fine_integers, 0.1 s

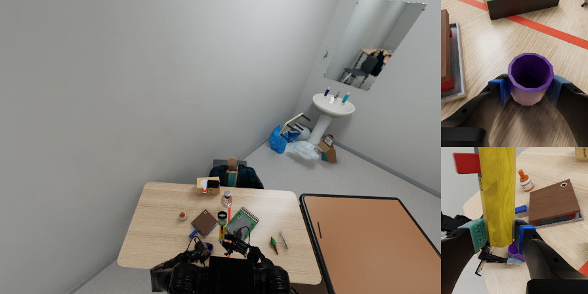R 219 27 173, 41 87 -29, 72 -50 -48, 30. L 205 96 19, 44 -75 -49, -86 -50 0, 39. Camera -75 47 1195, 70 1 -72, 4 -100 2
21922,2694,17344,-19009,-5924,-10030,2988,20488,9641,1854,20357,-11666,11890,3873

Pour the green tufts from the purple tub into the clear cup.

21928,2710,17334,-19006,-5936,-10031,0,20587,9693,1878,20341,-11685,11913,7850
